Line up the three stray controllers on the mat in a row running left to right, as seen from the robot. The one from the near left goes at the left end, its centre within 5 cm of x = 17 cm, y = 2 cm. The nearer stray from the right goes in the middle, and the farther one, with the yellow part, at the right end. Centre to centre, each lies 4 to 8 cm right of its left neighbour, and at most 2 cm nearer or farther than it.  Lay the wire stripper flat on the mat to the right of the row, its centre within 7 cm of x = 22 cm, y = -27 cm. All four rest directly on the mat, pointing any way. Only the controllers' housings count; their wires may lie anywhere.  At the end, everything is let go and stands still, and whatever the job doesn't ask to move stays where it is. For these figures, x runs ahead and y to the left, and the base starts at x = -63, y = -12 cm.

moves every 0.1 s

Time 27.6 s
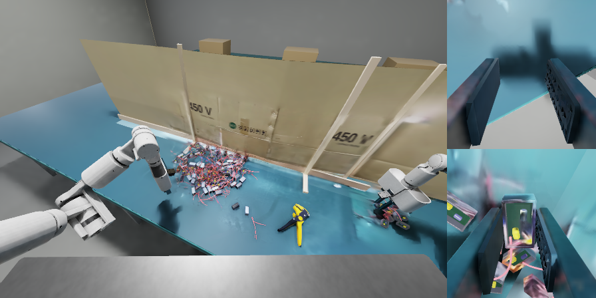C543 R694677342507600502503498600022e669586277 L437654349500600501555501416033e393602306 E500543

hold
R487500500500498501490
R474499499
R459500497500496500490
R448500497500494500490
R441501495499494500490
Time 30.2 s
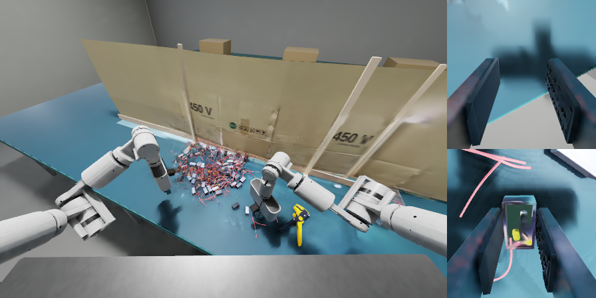C543 R546685334505600502458500591022e601611299 L437654349500600501555501416033e393602306 E500543

R498514499
R500507500499500500518
R500503500499500500518
R500501500500500500513
hold
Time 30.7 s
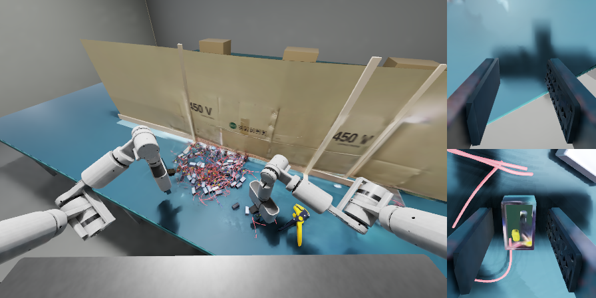C543 R546688334505600502458501591038e600612299 L437654349500600501555501416033e393602306 E500543

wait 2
R500488500
R500475500
R503462498
R505452496
R508454495
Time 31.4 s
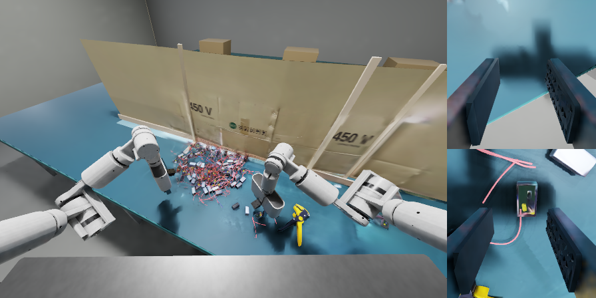C543 R547670332505600501458501591038e602607303 L437654349500600501555501416033e393602306 E500543

R511459493
R510469494
R507478496
R503489498
R501498499
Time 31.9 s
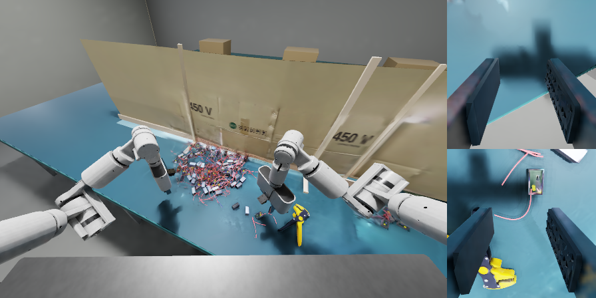C543 R550658330505600502458501591038e604603306 L437654349500600501555501416033e393602306 E500543

hold
hold
hold
hold
hold
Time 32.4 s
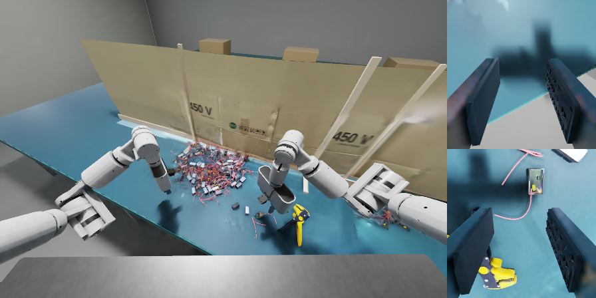C543 R550658330505600502458501591038e604603306 L437654349500600501555501416033e393602306 E500543

hold
hold
hold
hold
hold
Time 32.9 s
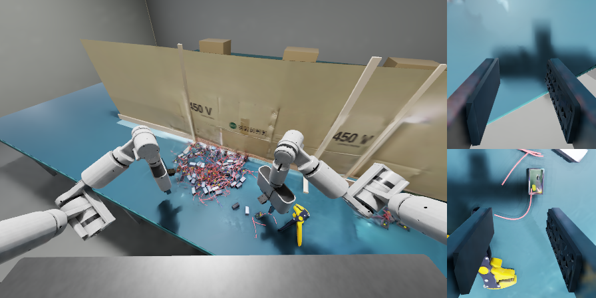C543 R551658330505600502458501591038e604603306 L437654349500600501555501416033e393602306 E500543

hold
hold
hold
hold
hold
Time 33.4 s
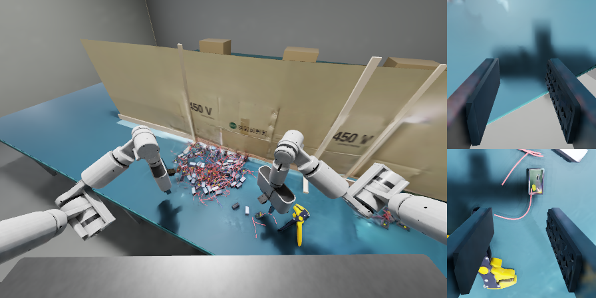C543 R551658330505600502458501591038e604603306 L437654349500600501555501416033e393602306 E500543

done
